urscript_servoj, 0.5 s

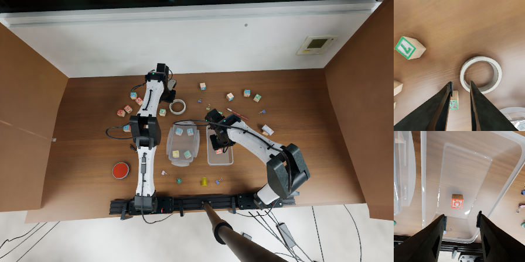R joints 32 100 69 -59 1 22, 258 -88 93, 0 -2 -100, 20 -98 1, 49. L joints -8 151 142 -71 2 12, 540 170 59, 16 -6 -98, -32 -95 0, 27. Camera 15 41 918, 36 -2 -93, -5 -100 0
servoj([0.5667, 1.7413, 1.1977, -1.0342, 0.0227, 0.3772]) # right
rq_move(124) # right
servoj([-0.1317, 2.6423, 2.4842, -1.2370, 0.0301, 0.2100]) # left
rq_move(183) # left

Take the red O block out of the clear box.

servoj([0.5802, 1.7383, 1.1287, -0.9578, 0.0087, 0.3731]) # right
rq_move(122) # right
rq_move(185) # left
